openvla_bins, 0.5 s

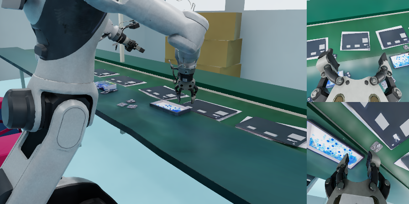R 152 -3 1284, 3 89 46, 99 6 -16, 55. L -80 -290 1530, 72 41 56, 49 27 -83, 121. Camera 428, 0 -95 -30

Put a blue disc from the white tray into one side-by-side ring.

86 124 141 124 63 105 118 128 128 128 128 128 128 255
